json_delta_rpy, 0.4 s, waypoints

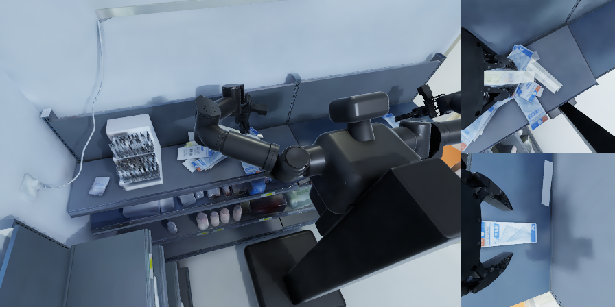R 366 -697 49, 48 3 -88, 5 -100 -1, 103. L 426 235 87, -10 -15 -98, -87 50 1, 38. Camera -367 512 1027, 59 -14 -80, -23 -97 0

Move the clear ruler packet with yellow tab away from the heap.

{"right": {"position": {"x": -42.3, "y": 19.5, "z": 55.1}, "rotation": {"roll": -0.3, "pitch": -0.4, "yaw": 0.0}}, "left": {"position": {"x": -26.5, "y": 0.0, "z": 54.9}, "rotation": {"roll": -0.3, "pitch": -0.5, "yaw": 0.2}, "grip": 0.18}}
